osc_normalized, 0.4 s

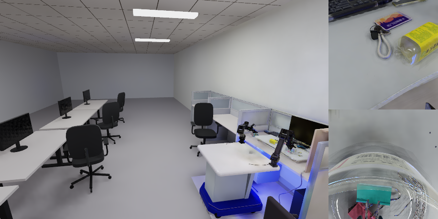R 392 -130 99, 18 -4 -98, -17 -99 1, 12. L 232 310 189, 87 -39 -31, -40 -91 0, 87. Camera -1530 -1746 1122, 14 96 -24, 99 -14 0

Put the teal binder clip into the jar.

[0.006, -0.001, -0.020, 0.000, 0.000, 0.000, 0.82, 0.000, 0.000, 0.000, 0.000, 0.000, 0.000, -1.00]
